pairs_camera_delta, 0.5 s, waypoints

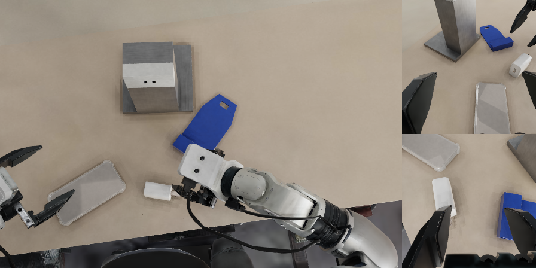R -27 63 880, -68 -10 73, 37 -90 22, 54. L -228 58 801, 72 -48 50, 62 77 -14, 81. Camera 935, 0 -24 -97

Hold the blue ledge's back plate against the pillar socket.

R: position x=+31 y=-29 z=+23 rotation rx=+0.8 ry=+1.2 rz=+13.3 grip=+1 | L: position x=+0 y=+0 z=+0
